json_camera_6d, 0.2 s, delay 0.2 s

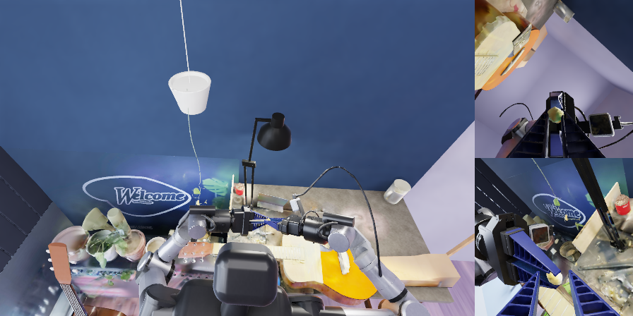R 126 251 969, -80 -9 59, 59 -4 81, 35. L 119 252 972, 97 3 24, 6 -99 -9, 16. Camera 1157, 3 -68 -73
{"right": {"position": [0.126, 0.251, 0.969], "rotation": [0.053, -0.995, -0.089, 0.591, -0.041, 0.806], "gripper": 0.035}, "left": {"position": [0.119, 0.252, 0.972], "rotation": [-0.236, -0.103, 0.966, 0.057, -0.994, -0.092], "gripper": 0.016}}

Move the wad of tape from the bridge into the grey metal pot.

{"right": {"position": [0.134, 0.253, 0.963], "rotation": [0.051, -0.995, -0.087, 0.592, -0.040, 0.805], "gripper": 0.042}, "left": {"position": [0.110, 0.253, 0.970], "rotation": [-0.234, -0.101, 0.967, 0.057, -0.994, -0.090], "gripper": 0.000}}
